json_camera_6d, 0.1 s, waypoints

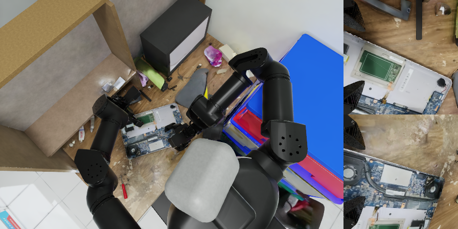R -11 135 1070, -51 33 79, -50 -86 3, 88. L -185 18 1104, 32 21 92, 65 66 -38, 92. Camera 1092, 0 -29 -96
{"right": {"position": [-0.011, 0.135, 1.070], "rotation": [-0.695, 0.385, -0.607, -0.505, -0.863, 0.031], "gripper": 0.088}, "left": {"position": [-0.185, 0.018, 1.104], "rotation": [0.690, -0.720, -0.072, 0.649, 0.660, -0.379], "gripper": 0.092}}

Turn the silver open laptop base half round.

{"right": {"position": [-0.011, 0.138, 1.078], "rotation": [-0.695, 0.396, -0.600, -0.515, -0.857, 0.030], "gripper": 0.089}, "left": {"position": [-0.185, 0.022, 1.113], "rotation": [0.681, -0.729, -0.070, 0.661, 0.652, -0.372], "gripper": 0.091}}
